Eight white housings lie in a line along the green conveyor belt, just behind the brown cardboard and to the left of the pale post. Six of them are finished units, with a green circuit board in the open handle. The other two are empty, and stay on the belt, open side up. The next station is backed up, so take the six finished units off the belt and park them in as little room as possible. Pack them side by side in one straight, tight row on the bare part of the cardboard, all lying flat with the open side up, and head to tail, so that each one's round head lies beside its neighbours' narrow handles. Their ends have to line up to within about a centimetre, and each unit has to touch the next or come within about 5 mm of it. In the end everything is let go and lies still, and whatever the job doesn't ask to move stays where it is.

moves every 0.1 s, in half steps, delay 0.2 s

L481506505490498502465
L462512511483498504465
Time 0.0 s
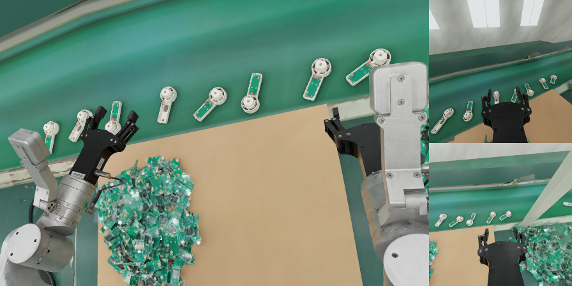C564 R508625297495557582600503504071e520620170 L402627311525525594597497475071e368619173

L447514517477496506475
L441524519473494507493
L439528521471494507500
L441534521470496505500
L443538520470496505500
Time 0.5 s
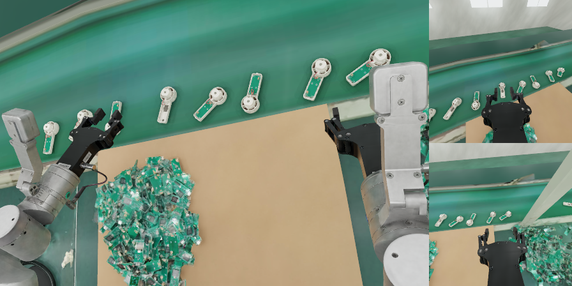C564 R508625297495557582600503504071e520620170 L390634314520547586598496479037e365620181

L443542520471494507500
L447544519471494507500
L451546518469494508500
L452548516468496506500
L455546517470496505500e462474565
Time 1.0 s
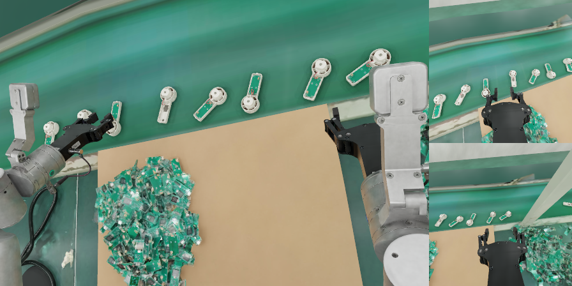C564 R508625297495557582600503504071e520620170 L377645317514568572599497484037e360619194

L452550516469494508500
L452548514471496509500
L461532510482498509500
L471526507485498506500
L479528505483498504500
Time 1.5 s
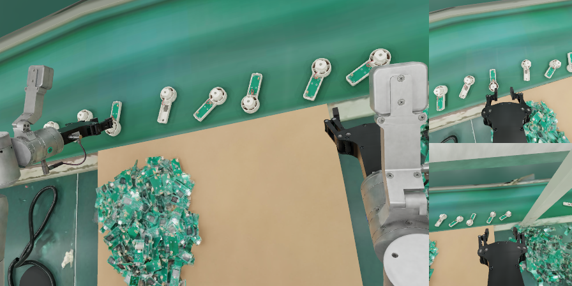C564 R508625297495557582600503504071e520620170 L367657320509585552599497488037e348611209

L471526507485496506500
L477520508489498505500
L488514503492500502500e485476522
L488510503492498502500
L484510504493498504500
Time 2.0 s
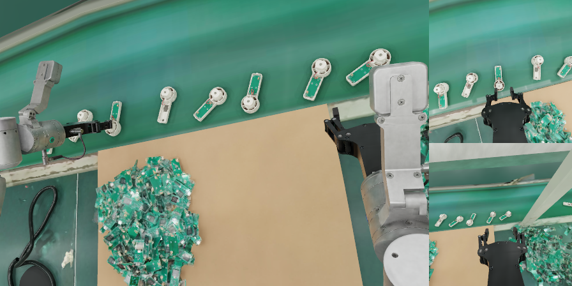C564 R508625297495557582600503504071e520620170 L363664321506591541599498490037e343604218

L491512504492500502500e489478521
L495512503494500501500e484474520
L483510506495498503500
L488508503494498501500
L494504501
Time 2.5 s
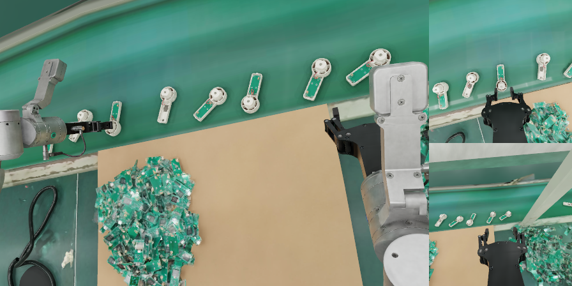C564 R508625297495557582600503504071e520620170 L360667322504593536600499491037e341600222

Le493490506
Le493490504
L494498501
hold
hold
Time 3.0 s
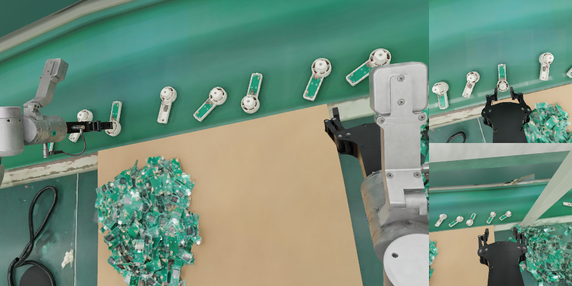C564 R508625297495557582600503504071e520620170 L360668322503594534600499492037e341598224

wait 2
L499508506
L500516510500502502500
L502520510
L503522505e491482513
L502518501e488478509
L492512500
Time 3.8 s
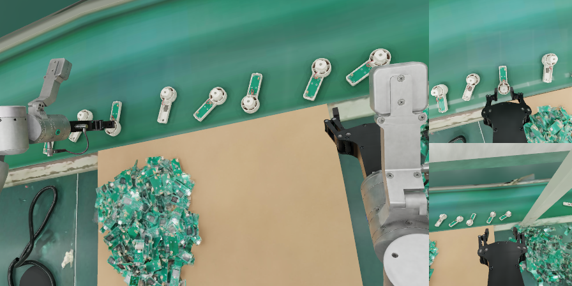C564 R508625297495557582600503504071e520620170 L361672323504594534600499491037e341597225

L498508500
L500506500
L500502502500502500463
L502500501500502498463e493490504
L500498502500500500475e493490504
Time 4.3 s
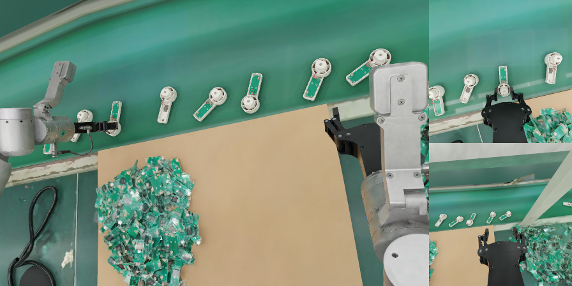C564 R508625297495557582600503504071e520620170 L359674323503594534600500491025e339594227

L496498501500500500479
L500500500502500500479
L500500500500500500479
L500484498
L502466500
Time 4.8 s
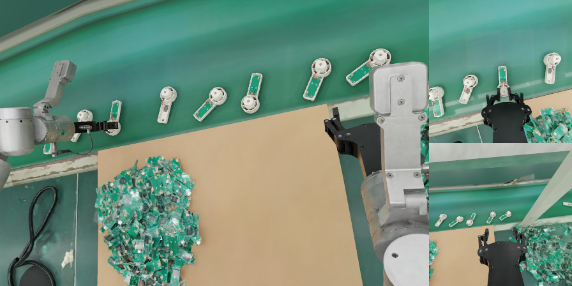C564 R508625297495557582600503504071e520620170 L359673324503594534600500490022e339593227

L500448502
L500442502
L500462502e482476500
L500486502e486480503
L496498501
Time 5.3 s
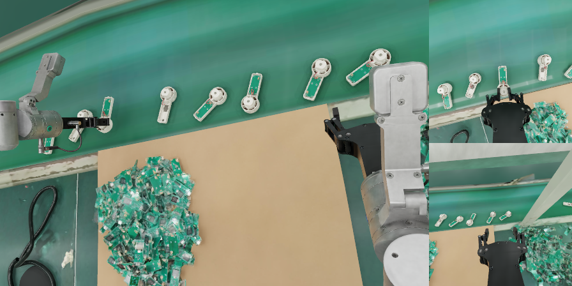C564 R508625297495557582600503504071e520620170 L360663323504594533600499490022e337591227

hold
hold
R485502508498498499465 L509490487502508500490
R473506515496498499465 L518480471502516500490
R458506523494496499475 L524472457500524500490
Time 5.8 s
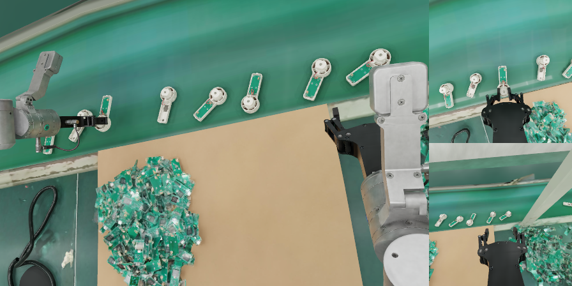C564 R508626298495558581600502504061e519620172 L360662323504594534599500488022e334588226

R453510526491496498492 L529470450499528502490e458448479
R450512531491494498500e494502553 L532466447499530502490e459442483
R450514531492494500500e498500552 L531462451500530502490
R457516527491494496500 L536464454500530500490
R455518526491494498500 L538466452500530500490
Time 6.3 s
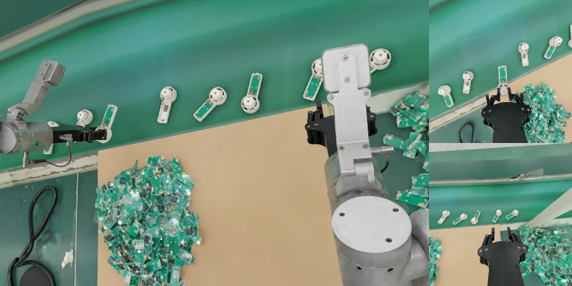C564 R497630303493564576600502508036e516621182 L368654311512594532594500465022e326579221

R457520527493494498500 L539474451500530502490
R457524527493496498500 L541484451500530502490e484462492
R455526526491496498500 L547494449500530500490e489466497
R454526524491494498500e497492546 L546496452500530500490
R459526525491494496500 L552498450500530500490
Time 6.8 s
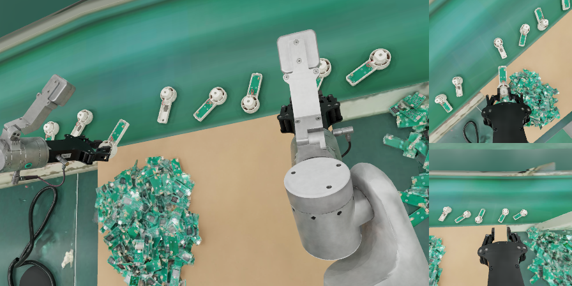C564 R485637309491570571599501512036e515620193 L379649299520594528581500441022e322572218

R459528527491496496500 L552498452500530500490
R457528525491494498500 L555500454500530500490
R456530523492494500500e500484543 L555500456500530500490
R458532523491494498500e505482546 L559500455500530500490
R467532525493496496500 L559498455500530498490
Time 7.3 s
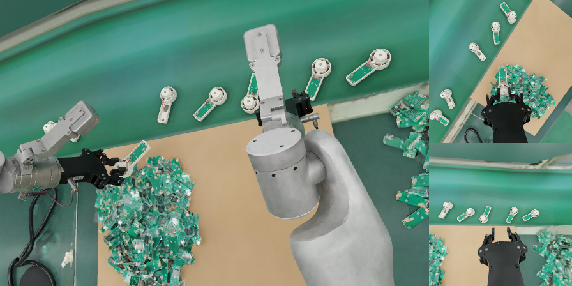C564 R474645314488576564599501517036e512618203 L392649287526594522563500422022e321569218

R465530525491496496500 L559500455500530498490
R460532522491494498500 L559500457500530500490
R458532523491494498500e502474549 L563500456500530500490e513498530
R463534524491496498500e505470552 L561498456500530500490e514496532
R474532527493496496500 L560498459500532500490
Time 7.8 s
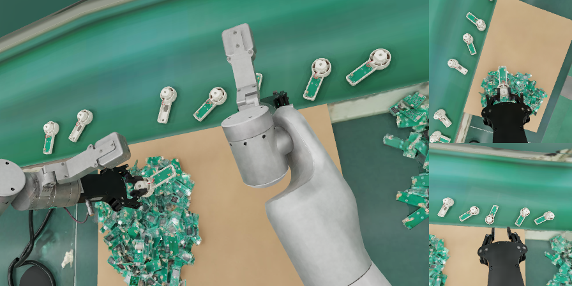C564 R466654318488581557598500521036e510615212 L404649277531594515543500410022e323570222

R469532524493496496500 L562498460500532498490
R460534522491494498500 L562498460500530498490
R460534522491494498500e486464551 L562498460500530500490
R470526522493496498500e493462547 L562500458500530500490
R482518521497496495500 L562502458500530500490
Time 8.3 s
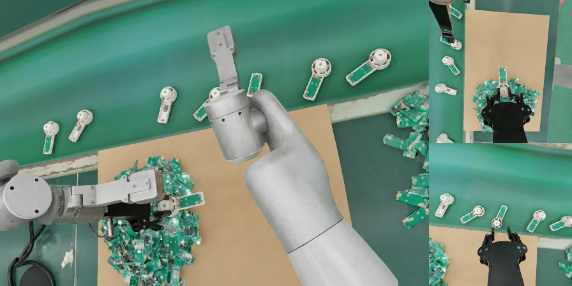C564 R456665323486587548597501525036e507608223 L421649266534594505514500401022e329571231

R489508513 L558514461500530500490
R495500505 L555526464500532498490
R499498502 L548540470498532500490e543502543
Re515486513 L541544473498528500490e543504541
Re518482514 L525528486500518500490
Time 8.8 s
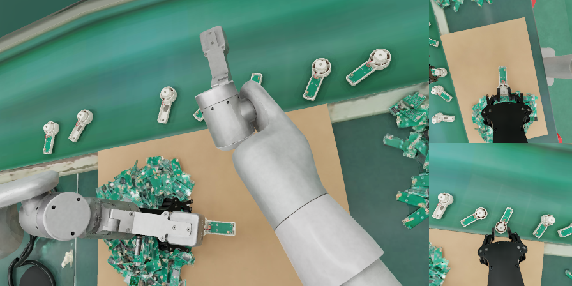C564 R454668326488588546596499527036e506604229 L435653257534594495487500401022e337574240

R512496507 L519524487500514500490
L521524487500514500490
R497502497 L523526484500514500490
R497502497 L518522487500512500490
Re515484511 L510514489498508500490
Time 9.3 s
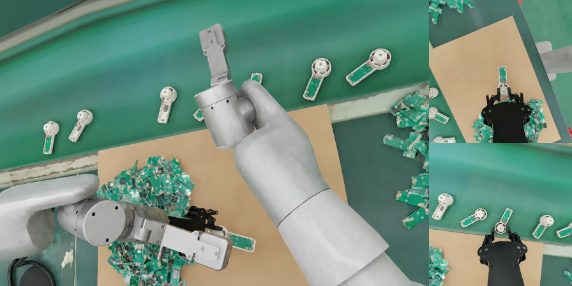C564 R453667326487588547596499527036e508602230 L441660254533594491473501404022e344575246

Re515482513 L508512492498508500490
R507496504 L509510496500508500490
L511510493500506500490
L511510493500506500490
L511512493500506500490
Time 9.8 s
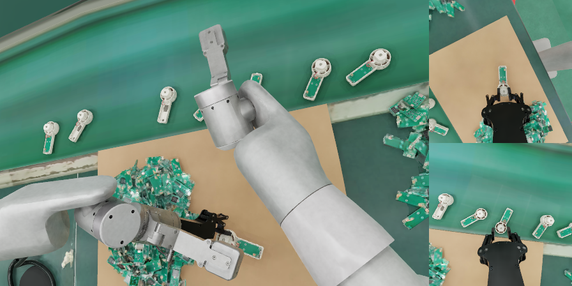C564 R454667326488587547596499527036e509600231 L443663252533594489467500406022e348576248

L508512492500506500490
Re508488508 L505506495
Re508488508 L501502496
R505498503
hold
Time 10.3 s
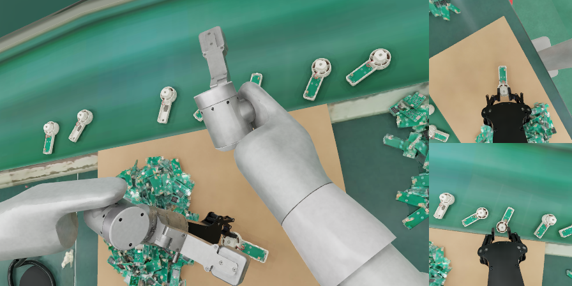C564 R454667326488588547596499527036e510599232 L445665251532594488464500407022e350577249

hold
hold
hold
hold
hold
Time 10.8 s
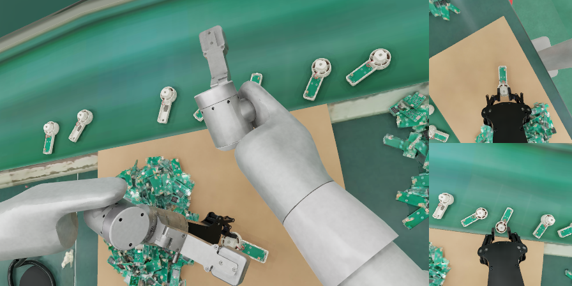C564 R453667326487588547596499527036e510599232 L445665251532594488464500407022e350577249

R499508506 L500514500
R499514513 L500528500
R499518511 L500534498
R496520507500502500500 L500532498
R497518503 L500526500
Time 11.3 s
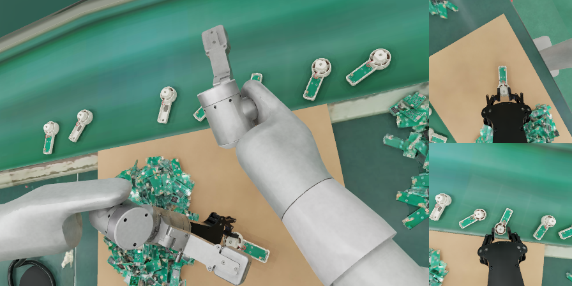C564 R454670327488588547596499527036e509598233 L445669251532594488463500407022e350578249

R496514499 L498520500
R498510499 L500512500
R498508499 L500508500
R495504497500498500464 L500504500500500500515
R495502497500498500464 L500502500500500500515
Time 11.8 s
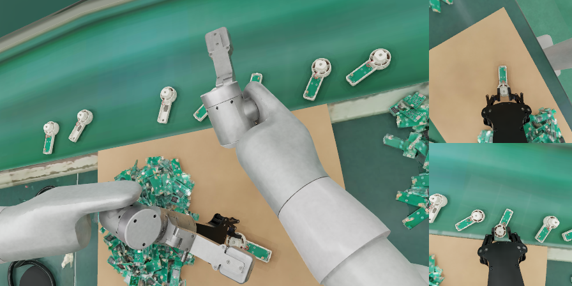C564 R454672328488588547597499526036e508598234 L445673251532594487463500407022e352580249

R496502499500500502476 L500502500500500500513
R498502499499500502480
R500502498498500500480e503494505
R500502498500500500480
hold
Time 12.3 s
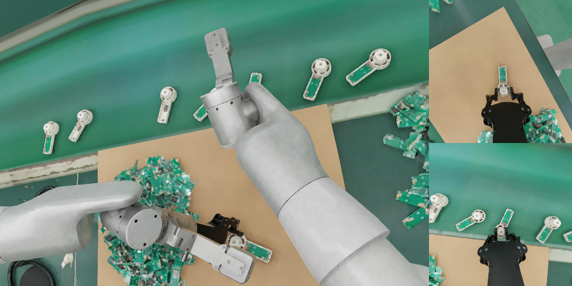C564 R453673328488588547597500526021e508598234 L445673251532594487463500407035e352580249

R500484500 L500482500
R502468500 L500466500
R500450502 L500448502
R501440504 L499440504
R499458504 L499460504
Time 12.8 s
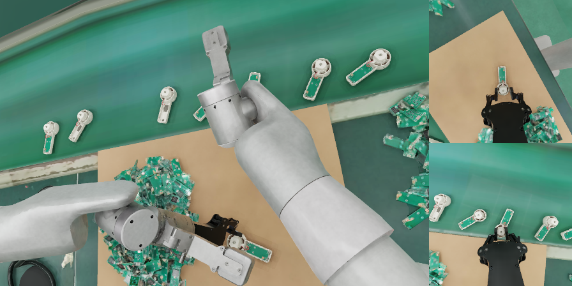C564 R454668327488588546597500526021e509597234 L445668251532594487463500407035e351579249

R499482504 L499486504
hold
hold
R500496492500494500490 L483488508500490500500
R502492483500490500490 L467478518500482500500
R504492476500486500490 L453468526500476500500
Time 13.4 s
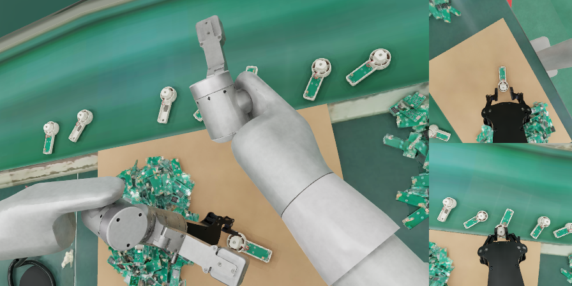C564 R453663327487587547596500528021e512597234 L444663252533594488465500406035e347575248

R503494470500484500490 L447464529500474498500
R506498468500482498490 L444462532500472498500
R506498466500482498490e545480497 L444462532500470498500
R506500468500482500490e545476499 L444462532500470498500
R508496473502482500490 L442464531500472498500
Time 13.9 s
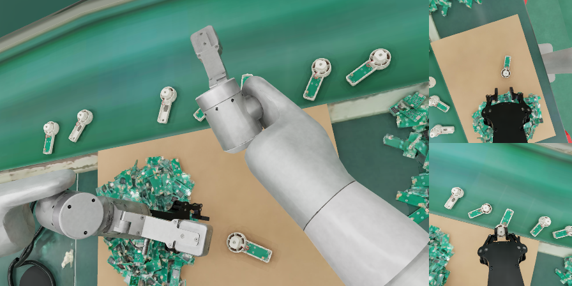C564 R453662319480588543591500541021e520595232 L431654259536593495488500401035e336571239

R507496471501482498490 L440476533500472498500
R504498468500482498490 L437486536501472498500
R505498470500482500490 L434494535501472498500
R507500469502484500490 L434498535500472498500
R507500469502484500490e535470500 L434500535500470500500
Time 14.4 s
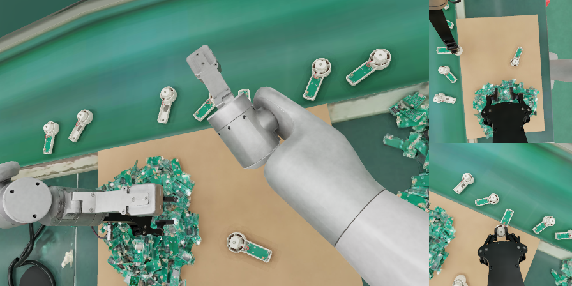C564 R454661312473588540583500556021e529591230 L416648267538592505512500401035e326566228

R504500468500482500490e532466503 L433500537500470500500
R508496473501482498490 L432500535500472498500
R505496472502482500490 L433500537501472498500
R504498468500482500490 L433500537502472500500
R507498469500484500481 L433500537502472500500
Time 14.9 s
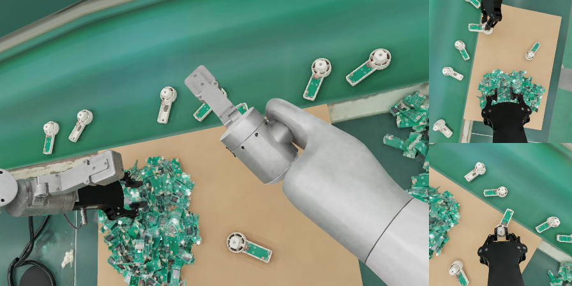C564 R454661303467587536573500568019e536586229 L400648276537592514537500407035e320562218

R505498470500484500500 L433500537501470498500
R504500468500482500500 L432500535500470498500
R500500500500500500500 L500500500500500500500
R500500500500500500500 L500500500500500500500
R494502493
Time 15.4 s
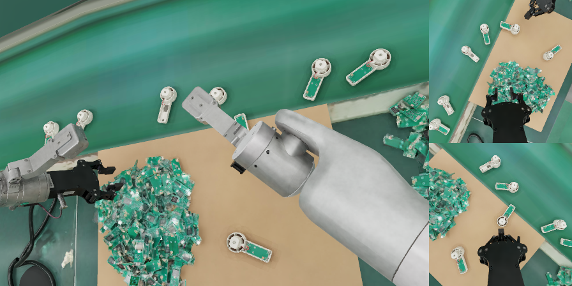C564 R456661298464588532566499575000e540583228 L387649283534592522554500416035e318559213

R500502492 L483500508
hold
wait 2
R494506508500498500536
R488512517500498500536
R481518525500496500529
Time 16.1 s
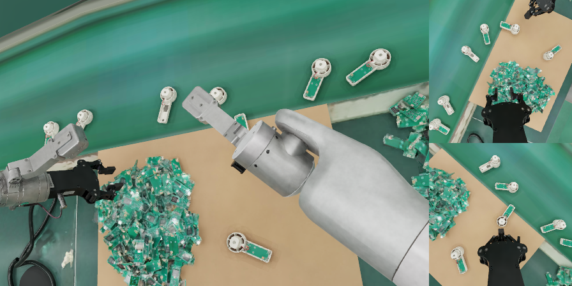C564 R455661297463588531564500577003e539582228 L387648283534591522555499416035e318559213

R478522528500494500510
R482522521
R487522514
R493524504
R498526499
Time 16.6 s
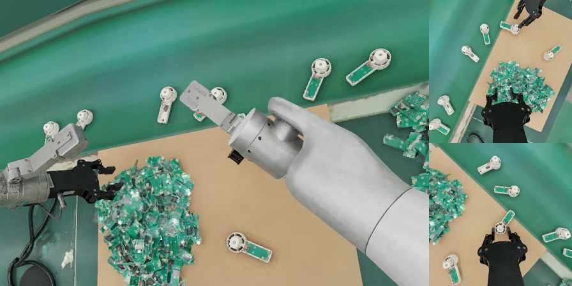C564 R452666303462587530562499579035e534583232 L387648283534591522555499416035e318559213

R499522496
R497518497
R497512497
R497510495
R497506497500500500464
